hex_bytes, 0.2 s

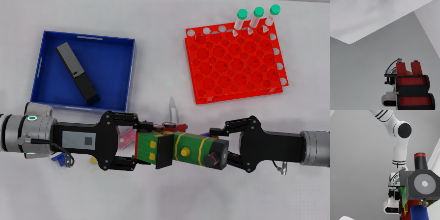R 83 675 135, -100 2 9, 7 -45 89, 24. L -33 641 125, 100 3 -7, 7 -43 90, 48. Camera 932, 0 96 27, 100 0 0

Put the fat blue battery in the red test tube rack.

7D68037C6800800800FFF800800800800800800F02
